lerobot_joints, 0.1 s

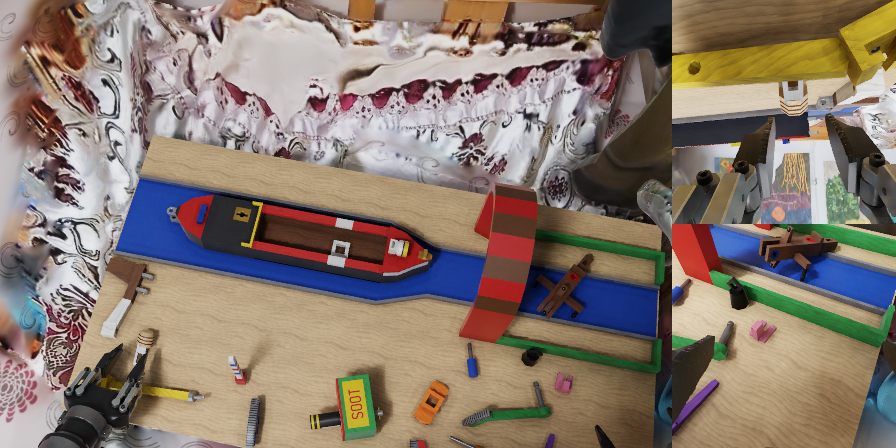R joints -114 79 73 134 19 -29 -42, 301 -326 233, 79 23 -57, 27 -96 -1, 100. L joints -9 8 97 -118 114 20 13, 385 360 174, 84 -23 -49, 27 96 1, 33. Camera 106 59 1290, 40 1 -92, 3 -100 0
{"right_j1.pos": -114.1, "right_j2.pos": 78.5, "right_j3.pos": 73.3, "right_j4.pos": 134.2, "right_j5.pos": 19.1, "right_j6.pos": -29.4, "right_j7.pos": -42.2, "right_grip.pos": 100, "left_j1.pos": -9.0, "left_j2.pos": 8.3, "left_j3.pos": 97.4, "left_j4.pos": -118.3, "left_j5.pos": 113.6, "left_j6.pos": 19.6, "left_j7.pos": 13.4, "left_grip.pos": 33}

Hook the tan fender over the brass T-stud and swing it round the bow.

{"right_j1.pos": -114.1, "right_j2.pos": 78.5, "right_j3.pos": 73.3, "right_j4.pos": 134.2, "right_j5.pos": 19.1, "right_j6.pos": -29.4, "right_j7.pos": -42.2, "right_grip.pos": 100, "left_j1.pos": -8.9, "left_j2.pos": 8.1, "left_j3.pos": 97.6, "left_j4.pos": -118.3, "left_j5.pos": 113.6, "left_j6.pos": 19.6, "left_j7.pos": 13.6, "left_grip.pos": 33}
